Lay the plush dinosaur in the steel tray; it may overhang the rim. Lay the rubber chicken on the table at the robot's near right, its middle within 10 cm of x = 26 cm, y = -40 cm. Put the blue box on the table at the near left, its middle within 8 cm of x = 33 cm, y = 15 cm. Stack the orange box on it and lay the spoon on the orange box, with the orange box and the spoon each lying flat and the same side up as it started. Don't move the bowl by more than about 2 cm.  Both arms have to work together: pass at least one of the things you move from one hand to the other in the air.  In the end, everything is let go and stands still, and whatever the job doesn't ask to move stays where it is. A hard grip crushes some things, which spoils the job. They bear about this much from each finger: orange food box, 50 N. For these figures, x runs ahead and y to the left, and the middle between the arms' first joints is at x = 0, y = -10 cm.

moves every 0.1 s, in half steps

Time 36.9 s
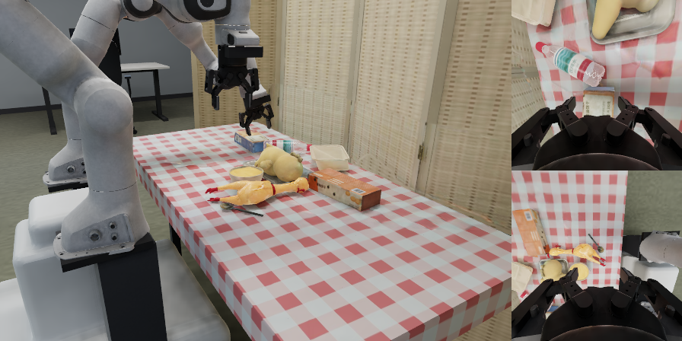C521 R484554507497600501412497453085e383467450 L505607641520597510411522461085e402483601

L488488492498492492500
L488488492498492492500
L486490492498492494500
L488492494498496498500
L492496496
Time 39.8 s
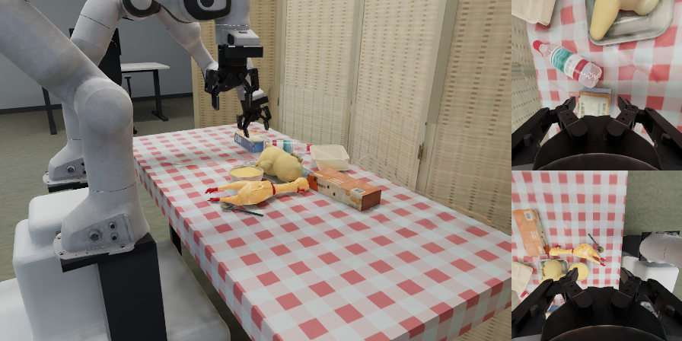C521 R484554507497600501412497453085e383467450 L503609640522597508413523457085e402483602

L508560512
L514556516502504496500
L522536518504504496500
L528520518504504496500
L530508518504502500500
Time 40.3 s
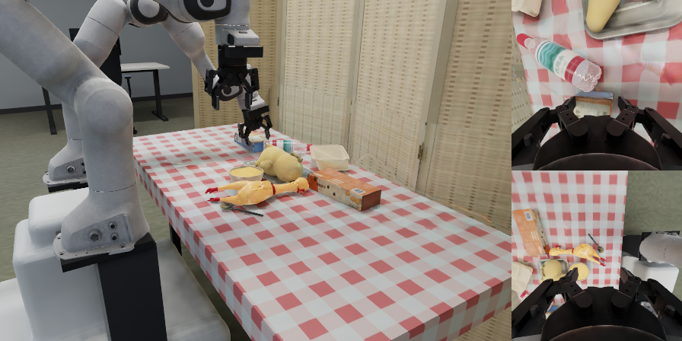C521 R484554507497600501412497453085e383467450 L505618641522597508412523458085e406488605

L530502516502502502500
L522504512500502508500
L514508508498504512500
L510510506498504514500
L510510504498504514500
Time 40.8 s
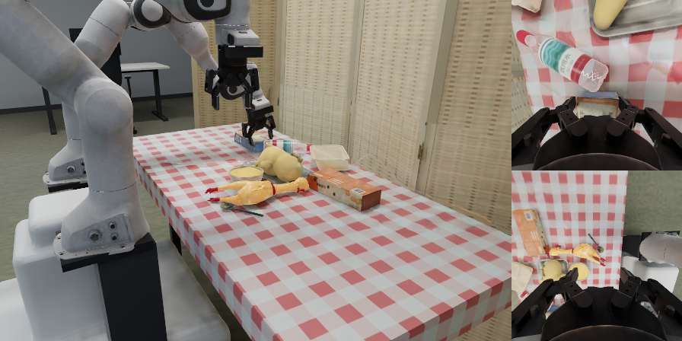C521 R484554507497600501412497453085e383467450 L507619643518598506411519457085e408491606

L508512502498502516500
L510512502498502516500
L510512502498502516500
L510512504498502514500
L510510504496502514500
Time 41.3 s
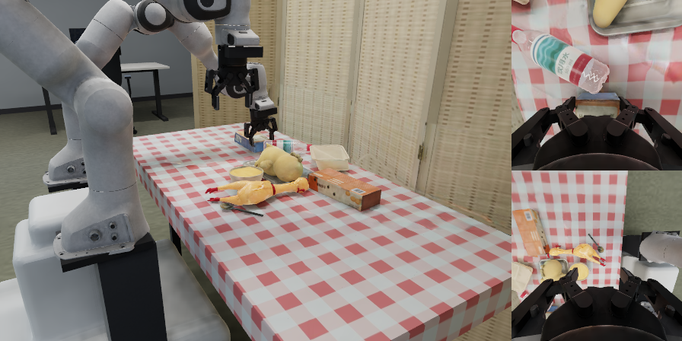C521 R484554507497600501412497453085e383467450 L508620643509600503410510457085e410494607

L510510504496502516500
L510510504496502516500
L512510504496502516500
L512508502498502510500
L510506502500502506500
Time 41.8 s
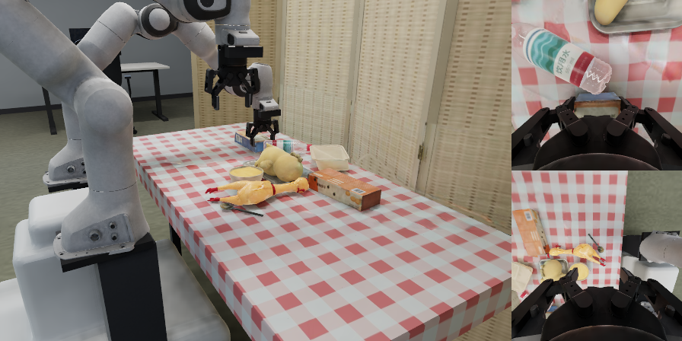C521 R484554507497600501412497453085e383467450 L509622643501600500410501457085e413498607

L508504500
L504502500
L504500502502502502460
L502498502502502502460
L500498504502502502460
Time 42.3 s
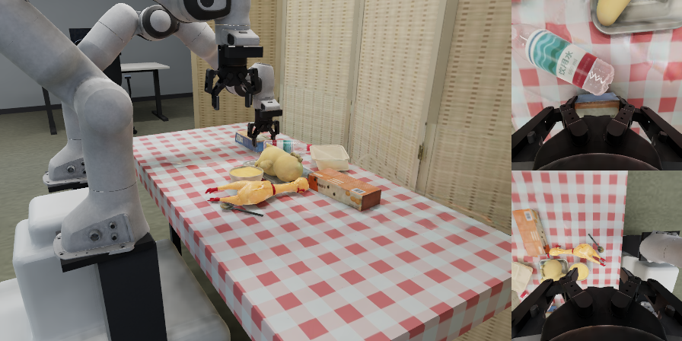C521 R484554507497600501412497453085e383467450 L510622643500600500409500458076e414499607

L498504502502502502460
L498498510500500502460
L498492518500500500460
L498472518
L498454516
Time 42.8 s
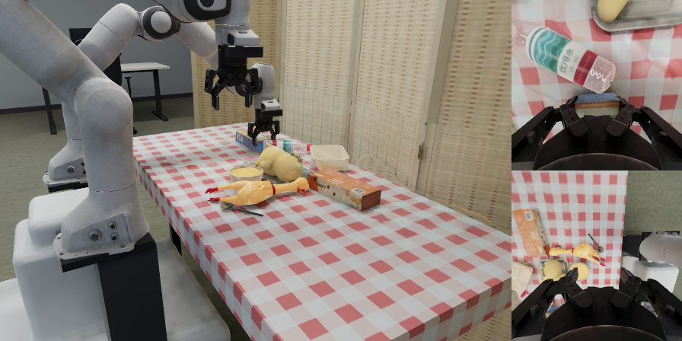C521 R484554507497600501412497453085e383467450 L510621645500600501409500458076e414499607

L498454508
L496460502
L492468500
L488476498
L488478498
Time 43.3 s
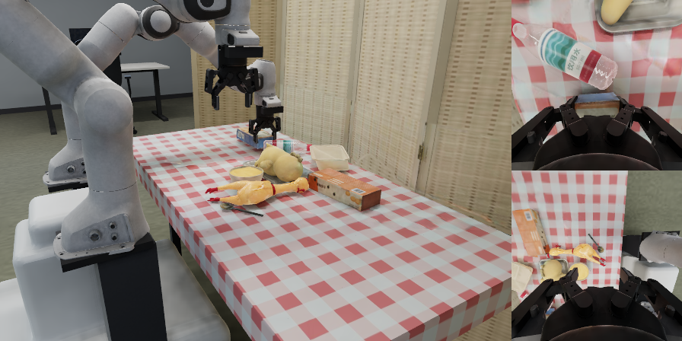C521 R484554507497600501412497453085e383467450 L511618646500600501409500458076e414499607

L488480498
L488484498
L488490496
L490498496
L494502494
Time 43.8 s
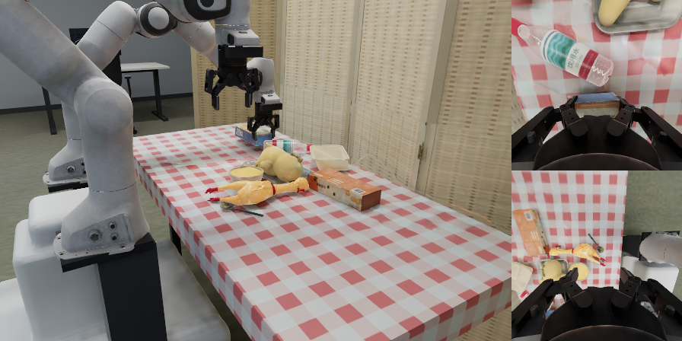C521 R484554507497600501412497453085e383467450 L509615646500600501409500458076e412497607

L500504496
L504504498
L506502500
L506502502
L506502504
L506502504
L506502504
L506502504
L506502504
L506502502
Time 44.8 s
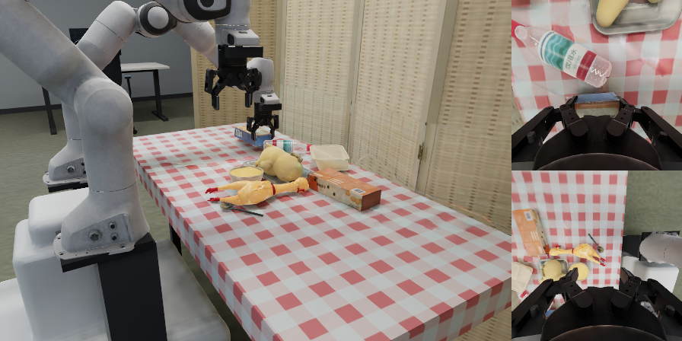C521 R484554507497600501412497453085e383467450 L509616645500600500409500458076e412496607

L506502502
L504502502
L504502502
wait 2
R508500480500494500500 L496474496
R516500458500488498500 L488444492
R518500452500488498500 L486438490
R524500434500484498495 L460442474
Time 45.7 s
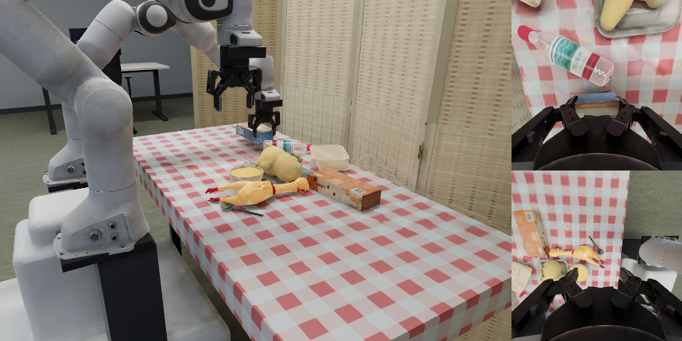C521 R486555503497600500413497450084e383467449 L511611646502600501409503458076e411494606

R526498424500480496495 L430458456
R528498412500476496500 L404478442498500506490
R528498408500474494500 L394492434498500506490
R528498408500474494500 L392498434
R526498412500474494500 L392500434
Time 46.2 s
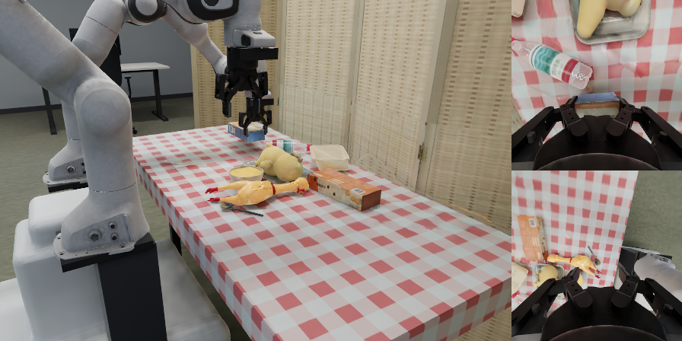C521 R492555488498600500420498440080e382468448 L499610638500600500408500460076e404485602

R518498440500480494500 L392498434
R510498466500486496500 L394496434
R506498486500492496500 L394494434
R504498494500494496500 L394494434
R504498494500494496500 L396494434
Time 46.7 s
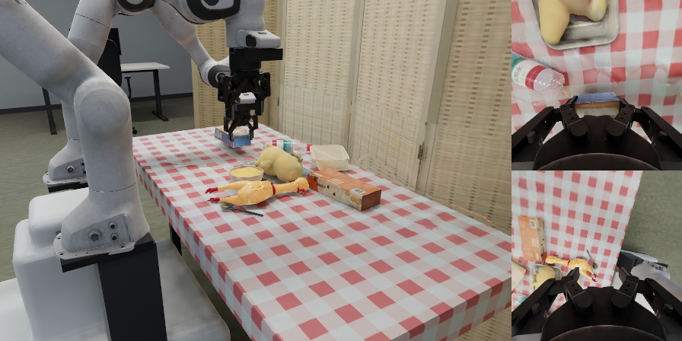C521 R493555482498600500424498435080e381469447 L485612628500600500408500461076e397477598

R504498494500496496500 L396494436
R502498496 L396494436500496500490
R502498496 L398494436
L398496436
L400496436
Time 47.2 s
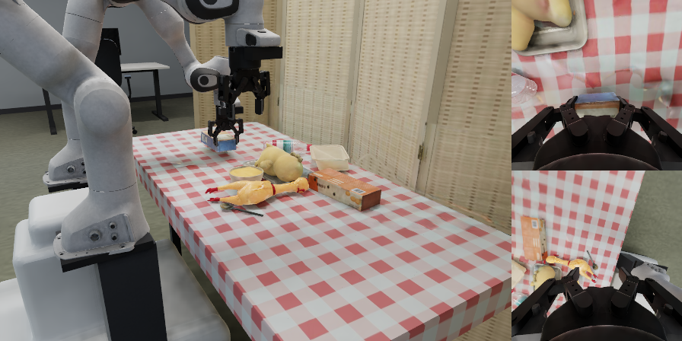C521 R494554482500600500425499434080e380469447 L470614618499600499408499462076e390471593

L400496436
L400496434
L400496436502496498490
L400496436
L400496438
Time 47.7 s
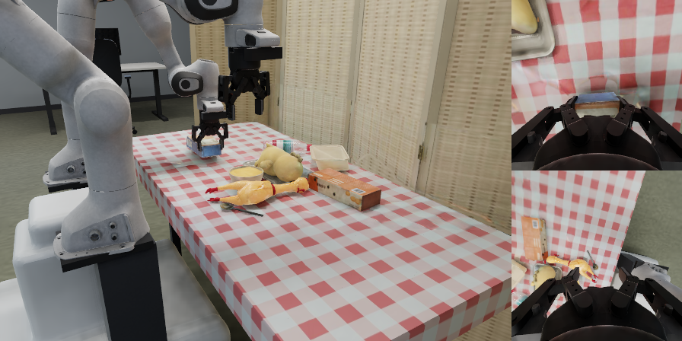C521 R493554482500600500425500434080e380469447 L455616608500600499407499463076e383467588

L406494442
L426492454502494500490
L436496460502494500490
L446500466502494498490
L452504468502494498490
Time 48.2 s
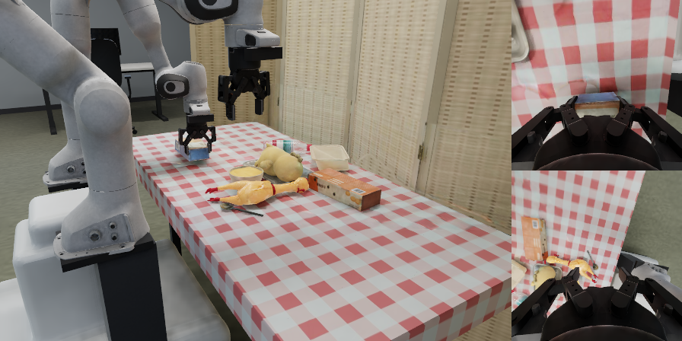C521 R494554482500600500425500434080e380469447 L445617601500600500407499463076e378464584

L454506472
L464502478
L474504484
L482506488
L484508488
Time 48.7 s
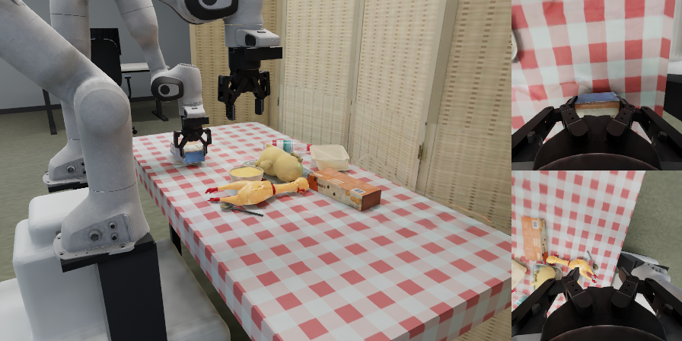C521 R494554482500600500425500434080e380469447 L441619599500600500407500462076e377464584

L486514488
L486520490
L488518490
L488516492
L488512494
